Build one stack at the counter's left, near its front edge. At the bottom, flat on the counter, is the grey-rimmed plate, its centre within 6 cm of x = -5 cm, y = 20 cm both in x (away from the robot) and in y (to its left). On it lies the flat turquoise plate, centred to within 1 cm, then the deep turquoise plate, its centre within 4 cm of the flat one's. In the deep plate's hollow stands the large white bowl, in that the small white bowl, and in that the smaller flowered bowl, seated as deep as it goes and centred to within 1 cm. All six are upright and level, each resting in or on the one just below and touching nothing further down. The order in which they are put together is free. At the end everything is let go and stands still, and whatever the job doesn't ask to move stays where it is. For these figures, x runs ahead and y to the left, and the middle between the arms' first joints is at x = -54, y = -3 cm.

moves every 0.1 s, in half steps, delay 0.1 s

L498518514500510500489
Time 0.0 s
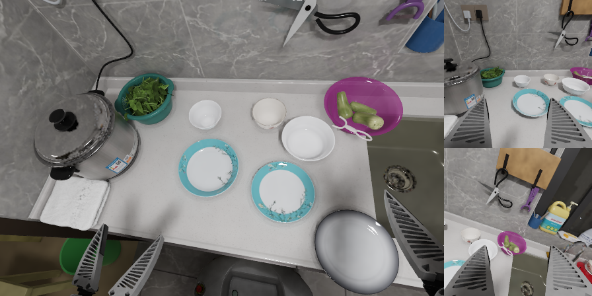C564 R566578264523537590593464491118e511598138 L438608254516537592599500483120e408556096

L497538529498522500489
L500552540498528498477
L504552548498532500483
L502540540498524500493
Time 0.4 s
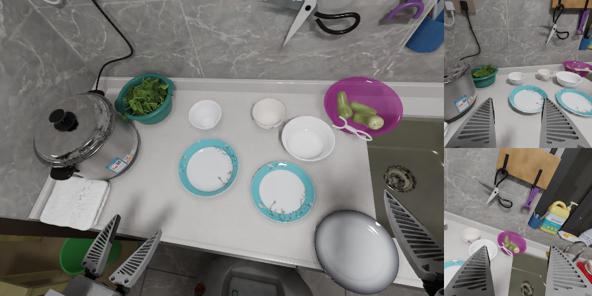C564 R566578264523537590593464491118e511598138 L437617261531539587594502465088e401564104

L503538542500526498484
L503548544498530498483
L498538541500524500492
L501534542500526500485
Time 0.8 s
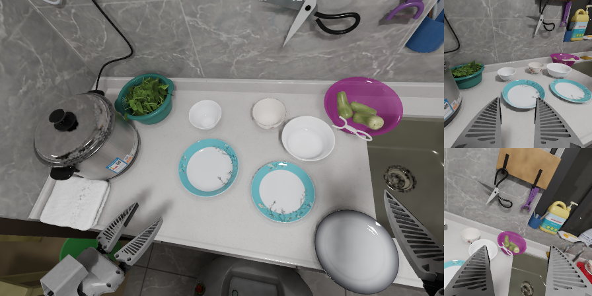C564 R566578264523537590593464491118e511598138 L436627268545541579586502450072e390573118

L499542545500530500483
L497534543500524500492
L499534543500526498484
L501542544498530498484
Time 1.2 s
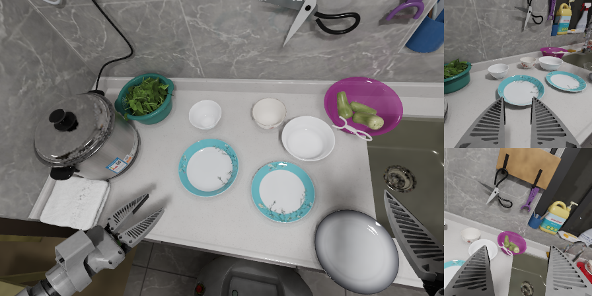C564 R566578264523537590593464491118e511598138 L436637275560542568575501434045e382578134

L495532543500524500493
L495530547502524500485
L498542549500530500483
L491532546500524502492
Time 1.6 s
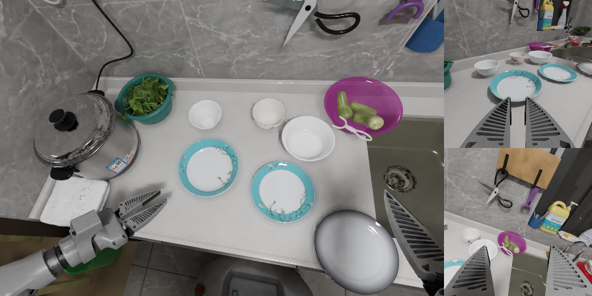C564 R566578264523537590593464491118e511598138 L436647282572543554561498420018e377581154

L488530551503522504487
L493546548500528502486
L488540549501522504500
L498534549505512503500e510490598
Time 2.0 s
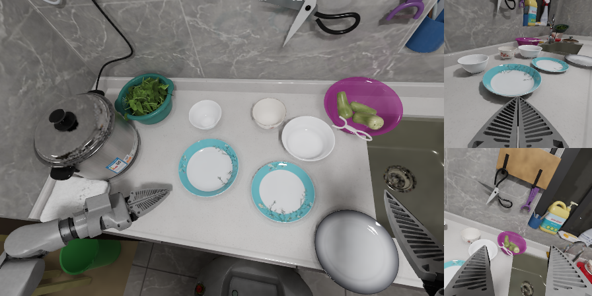C564 R566578264523537590593464491118e511598138 L435655289580544541547498412000e378582176

L520550535503508504500e517494582
L509526529
L517500532
L534504523
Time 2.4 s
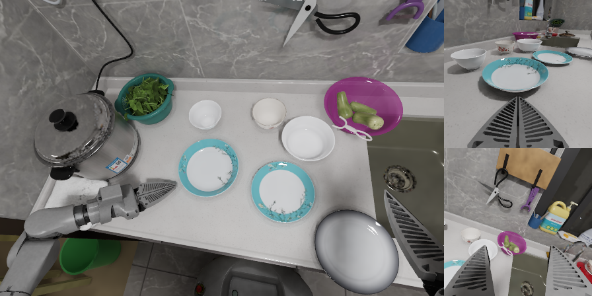C564 R566578264523537590593464491118e511598138 L438662294581545539544499410000e381582189

L542506522
L542508520e505496517
L544506519e503494518
L538492524
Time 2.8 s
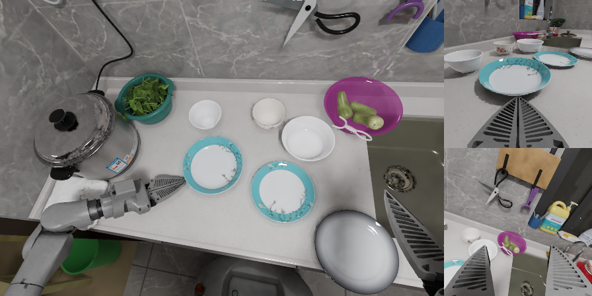C564 R566578264523537590593464491118e511598138 L447664297580546538543499410000e383583192

L541488528
L545492525
L542496522
L537498518
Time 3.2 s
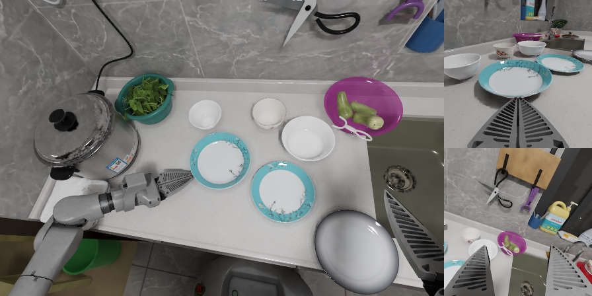C564 R566578264523537590593464491118e511598138 L455662302581544539544499410000e384583194

L513486506500500502510
L491472495500500502510
L473456486500500502523
L471442482500500500518
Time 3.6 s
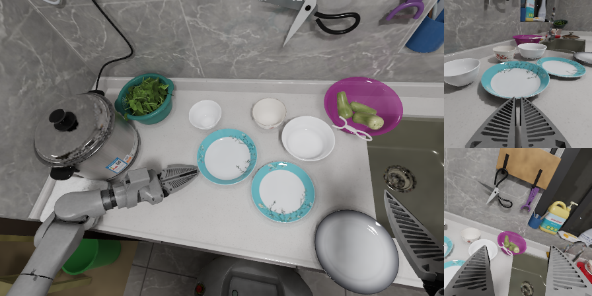C564 R566578264523537590593464491118e511598138 L455657302580545539544500410017e383582193

L482460487500500498510e471474482
L496488490e485484496
hold
L500494502
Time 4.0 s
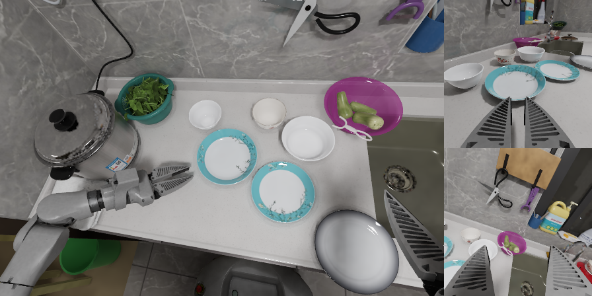C564 R566578264523537590593464491118e511598138 L452653301580545539544500410026e379579190

L502494502
L502494500
L502496500
hold
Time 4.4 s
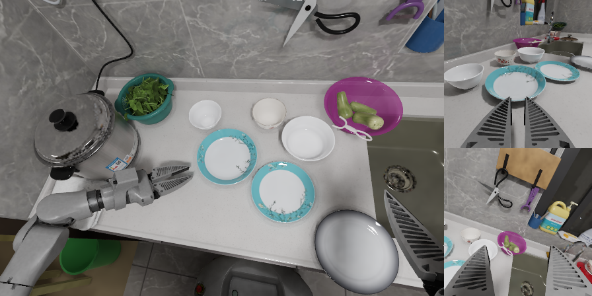C564 R566578264523537590593464491118e511598138 L452653301581545539544500410026e378579189

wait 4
L520500485509504505500
L538500470517510507500
L549508452522514511500
L550516445525516514500
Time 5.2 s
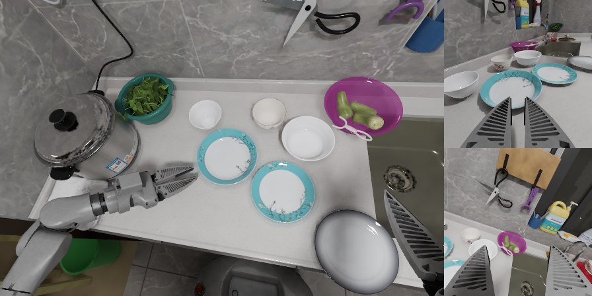C564 R566578264523537590593464491118e511598138 L459650297581542540540510409026e378580186

L543516451520514513500
L543514453522512513500
L551514449527514514500
L547514450520514513500
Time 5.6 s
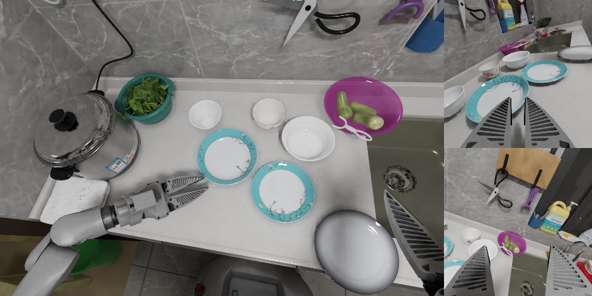C564 R566578264523537590593464491118e511598138 L469651288582541540531528409026e377581181

L545512452520514513500
L549512452525514514500
L543512455522512513500
L543510455522514511500
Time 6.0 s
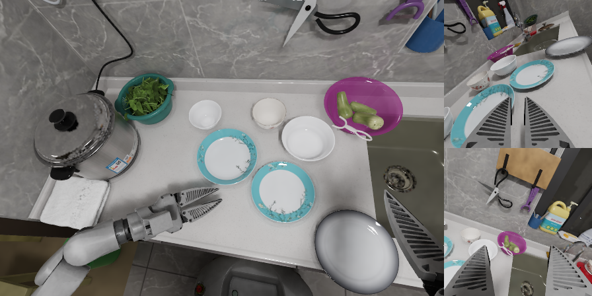C564 R566578264523537590593464491118e511598138 L478651280582540540522543412026e377582177

L549512450526516512500
L544510457522512513500
L546508456522512513500
L549510452525514514500
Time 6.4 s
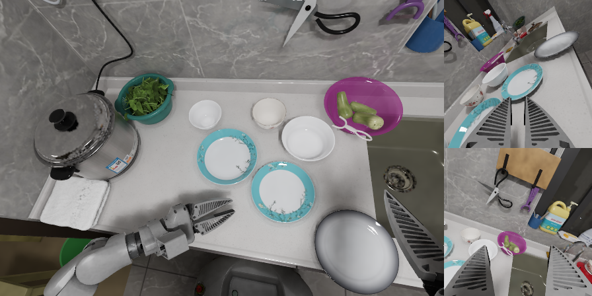C564 R566578264523537590593464491118e511598138 L488651272583539539511557419026e378583173

L544510457522514511500
L544508458522512511500
L549510454527514514500
L544508458522512513500
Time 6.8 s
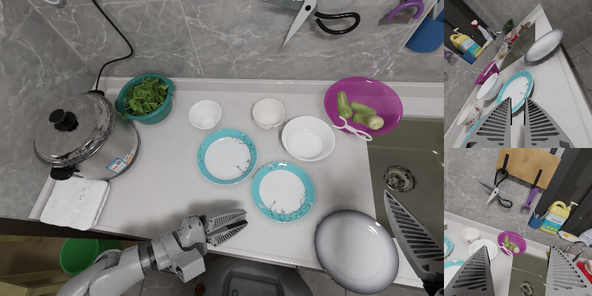C564 R566578264523537590593464491118e511598138 L498651263584538538500570429026e379584171

L542508461522512511500
L548510458526512512500
L542508461524512512500
L543506463524512512500
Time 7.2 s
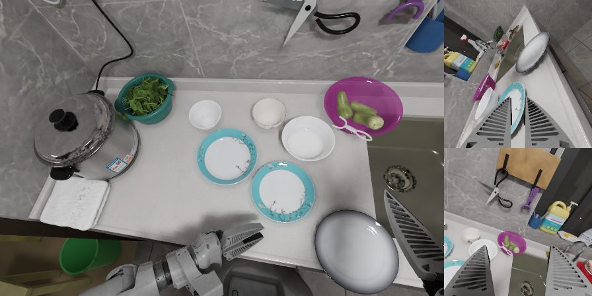C564 R566578264523537590593464491118e511598138 L507651254585537537490580441026e380586168

L546508460527512514500
L541506465522510511500
L541506467524510510500
L547508462529512514500
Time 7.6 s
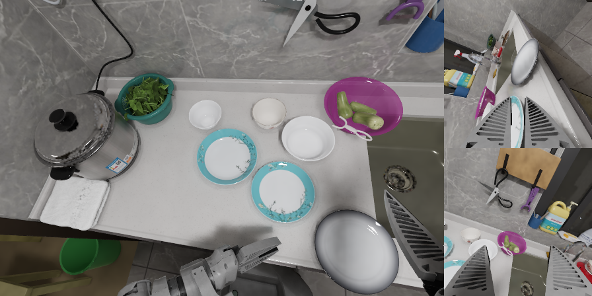C564 R566578264523537590593464491118e511598138 L517652246586537536481587455026e383588167

L541504467524512510500
L542502469524510510500
L544504469526510512500e520518489
L542500471524510510500
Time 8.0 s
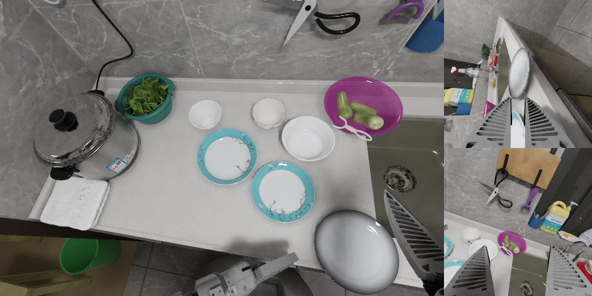C564 R566578264523537590593464491118e511598138 L526652237586537534472592471026e385590165

L520502487515506506500
L516510497511504504500
L518520501511502506500
L518522501511502506500
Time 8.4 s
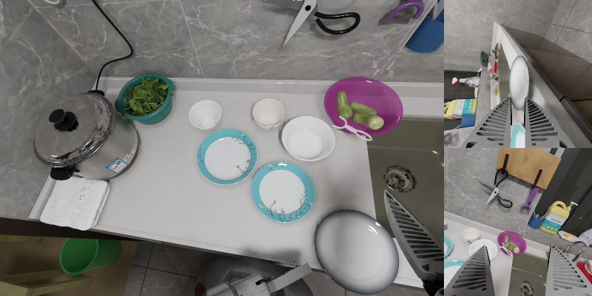C564 R566578264523537590593464491118e511598138 L532653234587537533469593479026e388593165

L515518504509502507500
L511516506509502505500
L507514507507502505500
L505514505507500505500
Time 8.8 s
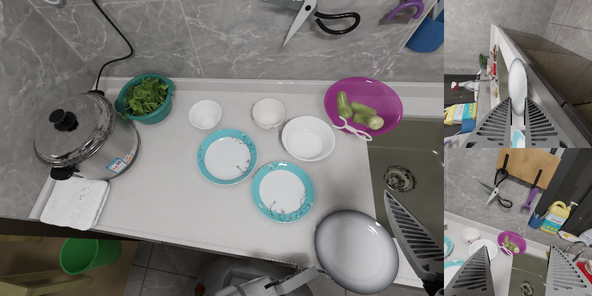C564 R566578264523537590593464491118e511598138 L535655233587536533468593482026e391594165

L505514503507500505500
L505514503507502505500
L505514505507502505500
L503510506507500505500
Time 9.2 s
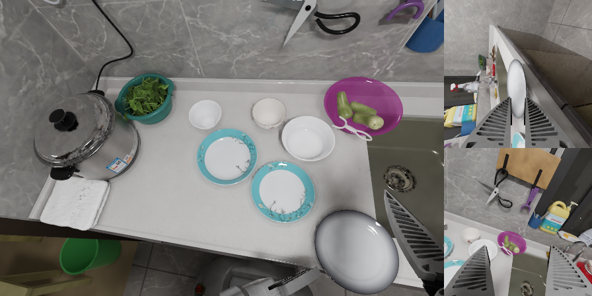C564 R566578264523537590593464491118e511598138 L537656232587537533467593484026e392595166

L499508506507500503500
L497508507505500503500
L495510505505500505500
L497508505505500505500
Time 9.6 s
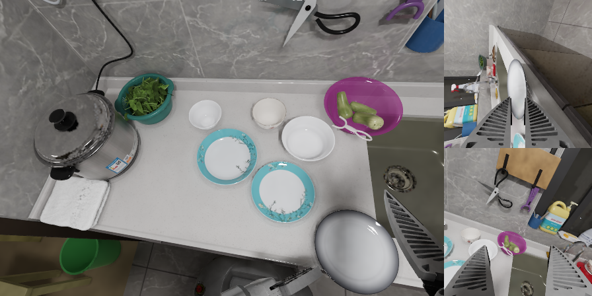C564 R566578264523537590593464491118e511598138 L537656232587537533467593485026e392596166

L497506507
L499504504
L498504502
hold
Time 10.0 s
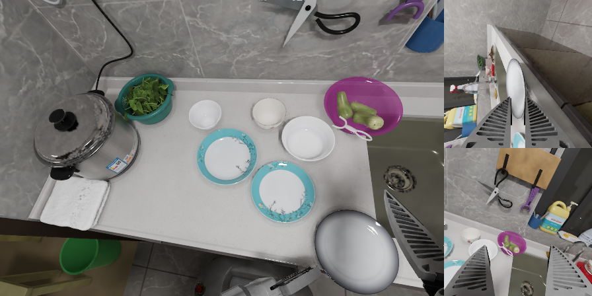C564 R566578264523537590593464491118e511598138 L537657233586537534465593486026e393596166

hold
hold
L507510505
L515520508
L520522513
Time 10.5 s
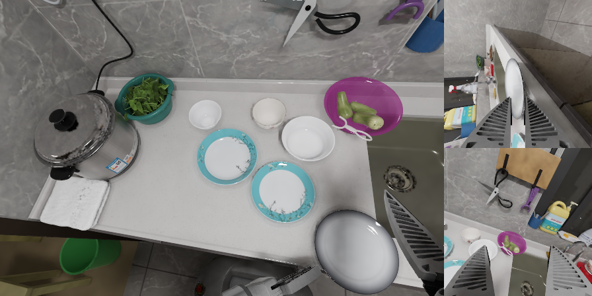C564 R566578264523537590593464491118e511598138 L538659233586538534465593486026e394597167

L523522515
L527514516
L531508515
L533502517
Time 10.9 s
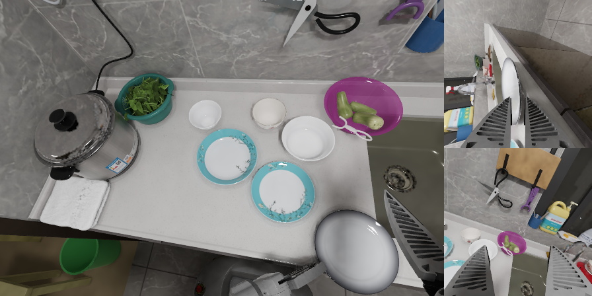C564 R566578264523537590593464491118e511598138 L543663235586538534465593486026e399599169

L533504517
L520500513500500500474
L507500507500500500474
L500498502500500498491
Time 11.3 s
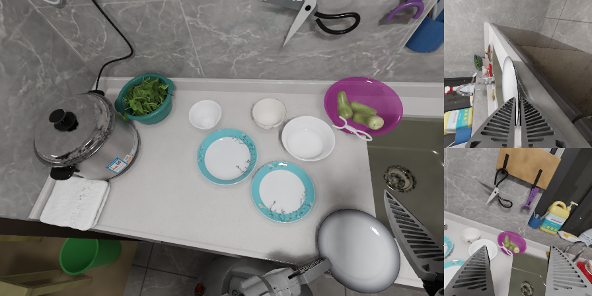C564 R566578264523537590593464491118e511598138 L547663237586538534464592486004e403601171

hold
hold
hold
L500482500
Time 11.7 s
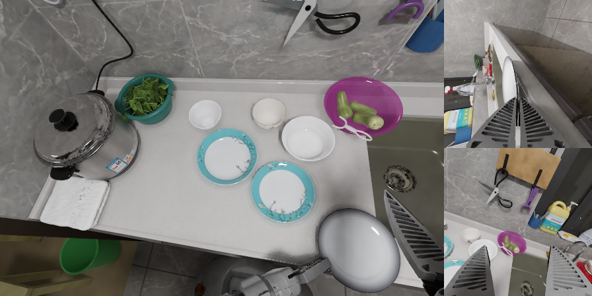C564 R566578264523537590593464491118e511598138 L547663238586538534465593486004e403601171

L500468500
L502448500
L504436497
L503452495
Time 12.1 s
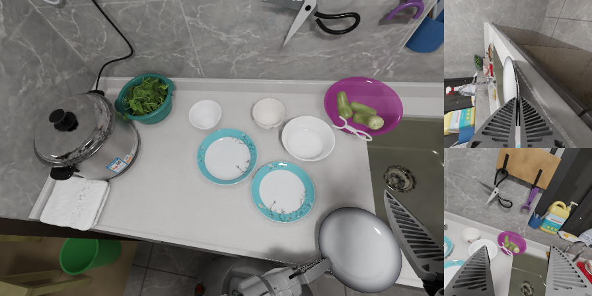C564 R566578264523537590593464491118e511598138 L547656238586538534464592488004e401600170

L503478495
L503494495
L504492497
L504492497
L504492497
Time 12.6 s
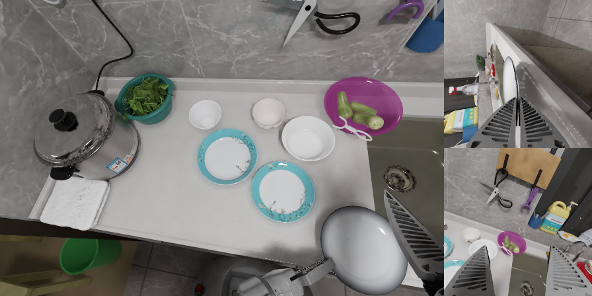C564 R566578264523537590593464491118e511598138 L547654238586538534464592487004e401600170

L502494498
L502496500
hold
hold
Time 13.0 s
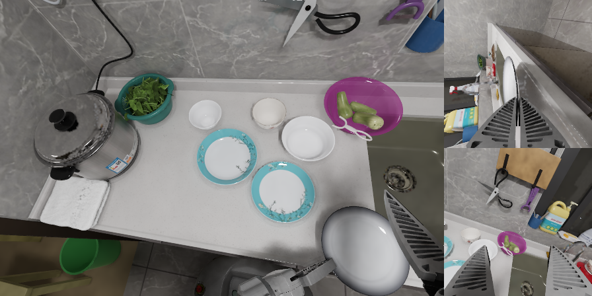C564 R566578264523537590593464491118e511598138 L547654237586538534465593486004e400600169

hold
L479492505500498500496
L457488509500494500496
L438488508500492502496
L430488507498490500496
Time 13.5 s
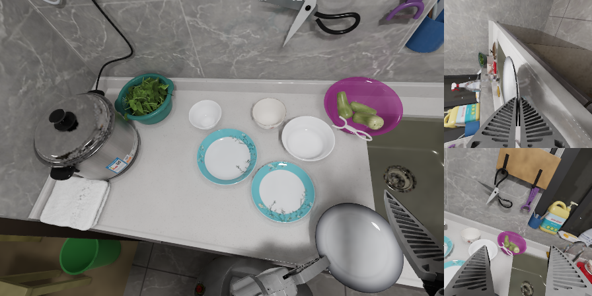C564 R566578264523537590593464491118e511598138 L540651239585537537466593486004e396597167

L431488509498490500496
L430492507500490500496
L428490507500490500496
L426492508498488500496
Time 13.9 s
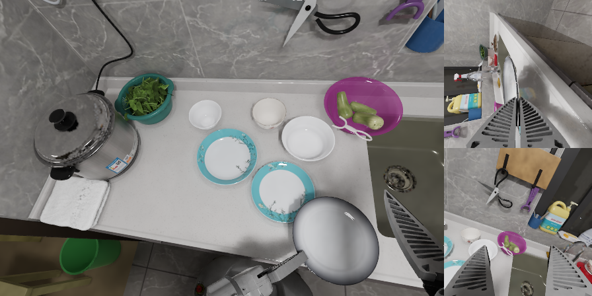C564 R566578264523537590593464491118e511598138 L526648242582537543467593483004e388592162

L456496501498494502496
L456500501498494502496
L439496510500490500496
L425496512500488500496
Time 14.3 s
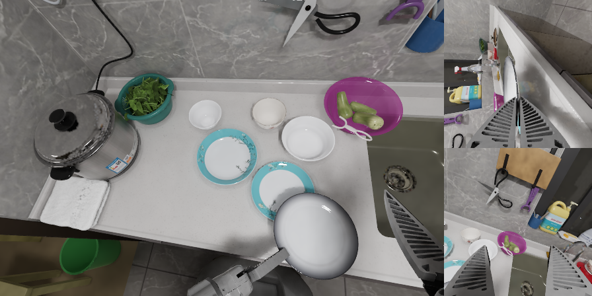C564 R566578264523537590593464491118e511598138 L515646245580537548468593481004e381586158

L426502506498490500496
L426504506498490500496
L426504508498490500496
L456504501498494500496
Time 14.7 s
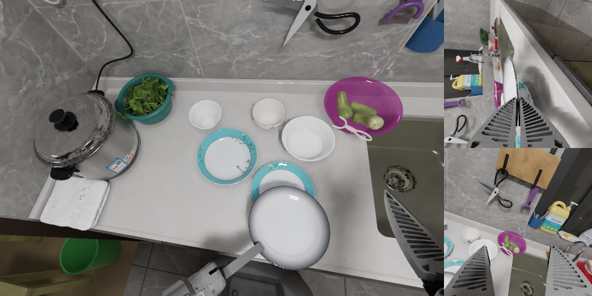C564 R566578264523537590593464491118e511598138 L500645248576537553470593478004e375579153

L456506501500494502496
L441502510500490500496
L425504512500488500496
L454508501498494500496
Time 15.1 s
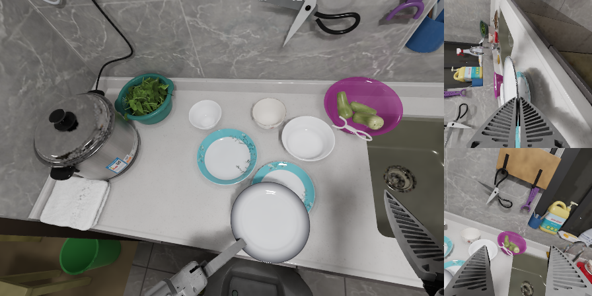C564 R566578264523537590593464491118e511598138 L490644250573536558472593477004e372573150

L452512502498494502496
L437506510498492502496
L425508510498490500496
L426508506498490500496
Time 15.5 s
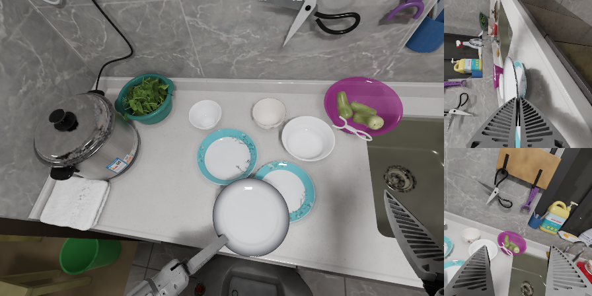C564 R566578264523537590593464491118e511598138 L478644252570536562473593475004e369567148

L428510504498490500496
L426508506498490500496
L456510501498494502496
L456508501498494502496
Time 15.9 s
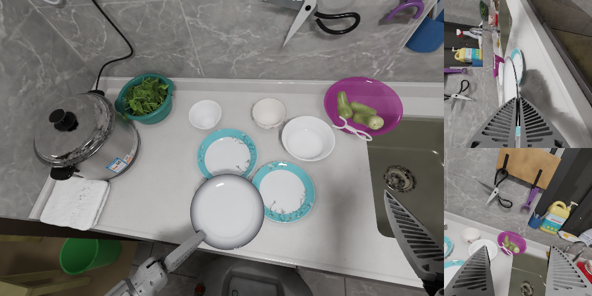C564 R566578264523537590593464491118e511598138 L465645254566537566474593473004e367562145

L438506508498490500496
L423506512498488500496
L456508501498494500496
L456506501500494500496
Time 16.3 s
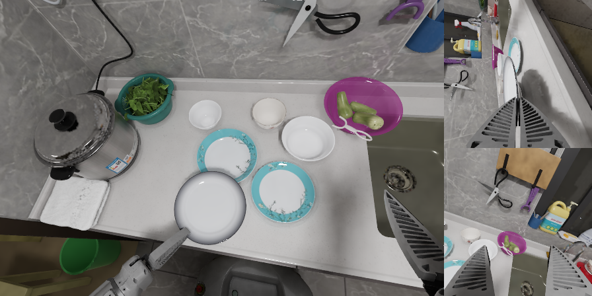C564 R566578264523537590593464491118e511598138 L454645256561537569476593471004e366558142

L440504508500492500496
L421506513498488500496
L454506503498494500496
L454510503498494500496
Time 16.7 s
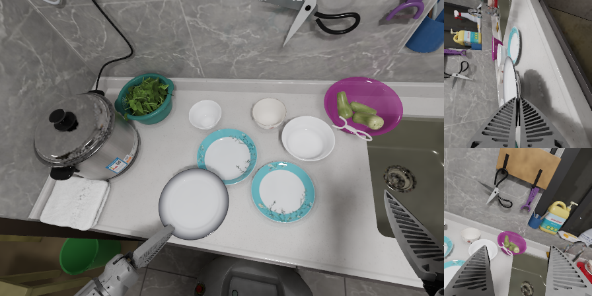C564 R566578264523537590593464491118e511598138 L443645258558537573478593470004e365556141

L440510508500492500496
L425512512500488500496
L440536508498490500496
L454558505498494500496
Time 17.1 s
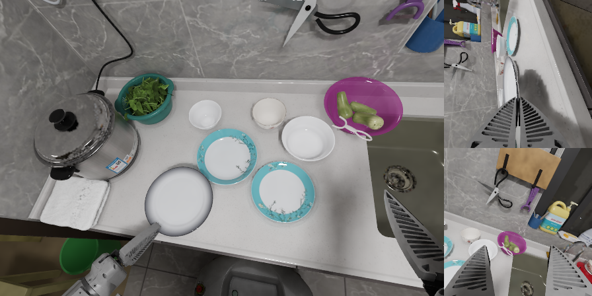C564 R566578264523537590593464491118e511598138 L431648260553537576480593469004e365556141

L470554505
L483546507503498504496
L494552503
L496544501e505522521
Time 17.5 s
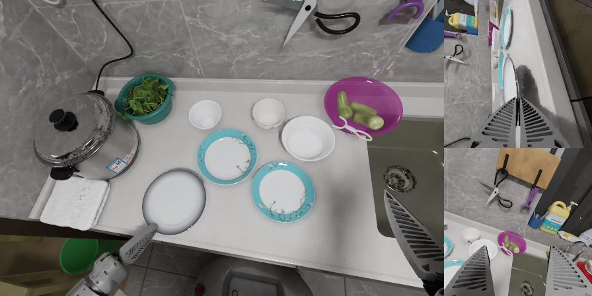C564 R566578264523537590593464491118e511598138 L428659260552537577483593467004e366561143

L493526505e501512518
L496518503
L498518498
L501512496501504504514
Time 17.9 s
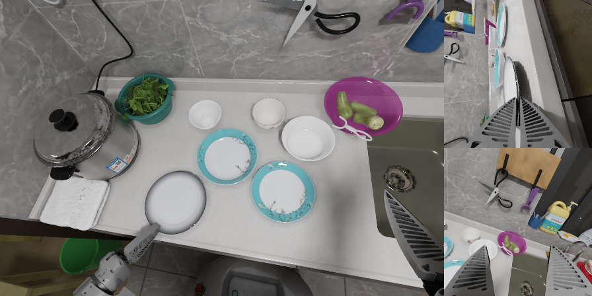C564 R566578264523537590593464491118e511598138 L427662261551537578483593468004e367563146

L501508496501504504513
L503508495501504504511
L501510494
L501510492
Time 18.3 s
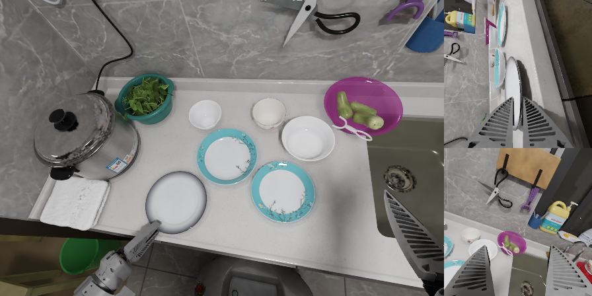C564 R566578264523537590593464491118e511598138 L427662262551536578483593468016e367564146

L501510492
L493506481
L485502470
L476498465
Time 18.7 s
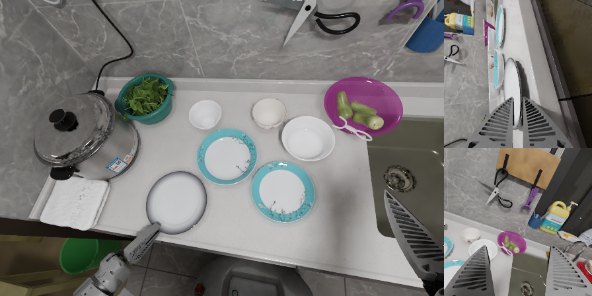C564 R566578264523537590593464491118e511598138 L426662259552537577481593468016e367562145

L476498463
L480474467
L485450472
L492438473
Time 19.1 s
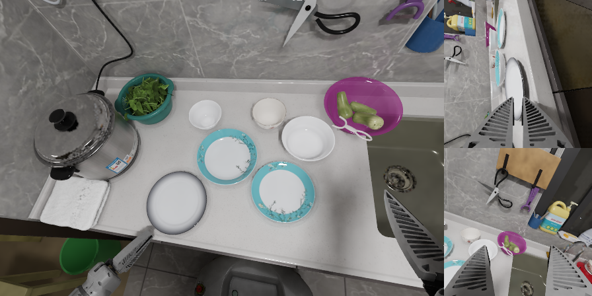C564 R566578264523537590593464491118e511598138 L422656254552537577479593470016e365556141

L490434473
L493460481
L498492488
hold
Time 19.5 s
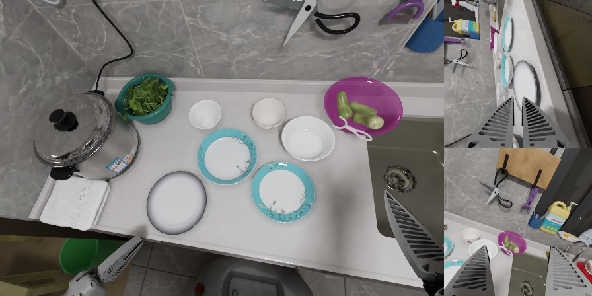C564 R566578264523537590593464491118e511598138 L421648251552537577479593469016e364548137

L496498503
L496498503
L496498503
hold
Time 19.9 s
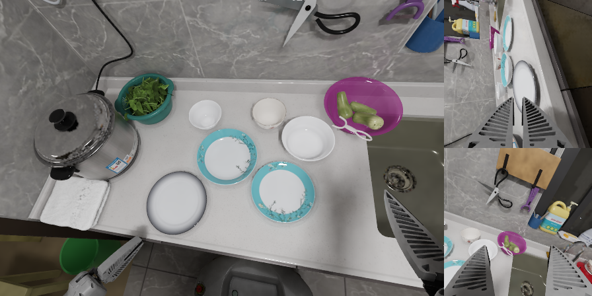C564 R566578264523537590593464491118e511598138 L421648251552537577480593469016e364548137

hold
hold
L521500505500502500500
L542502509500506500500
